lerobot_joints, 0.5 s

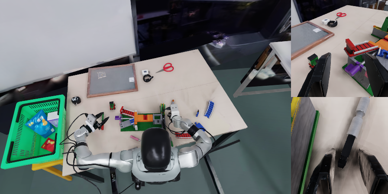R joints -36 -44 44 -3 82 33 -41, 355 -128 11, 69 10 -72, 13 -99 -1, 32. L joints 29 99 -13 14 -103 -36 -62, 268 291 175, 74 -65 -17, -66 -75 1, 42. Camera -153 31 1095, 51 2 -86, -1 -100 -2
{"right_j1.pos": -35.9, "right_j2.pos": -43.9, "right_j3.pos": 43.8, "right_j4.pos": -2.6, "right_j5.pos": 82.5, "right_j6.pos": 32.9, "right_j7.pos": -41.3, "right_grip.pos": 39, "left_j1.pos": 29.0, "left_j2.pos": 99.3, "left_j3.pos": -13.2, "left_j4.pos": 14.1, "left_j5.pos": -103.0, "left_j6.pos": -36.4, "left_j7.pos": -62.4, "left_grip.pos": 51}

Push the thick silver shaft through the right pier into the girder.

{"right_j1.pos": -36.5, "right_j2.pos": -43.4, "right_j3.pos": 44.0, "right_j4.pos": -2.0, "right_j5.pos": 82.0, "right_j6.pos": 32.6, "right_j7.pos": -41.1, "right_grip.pos": 0, "left_j1.pos": 29.0, "left_j2.pos": 99.3, "left_j3.pos": -13.2, "left_j4.pos": 14.1, "left_j5.pos": -103.0, "left_j6.pos": -36.4, "left_j7.pos": -62.4, "left_grip.pos": 52}
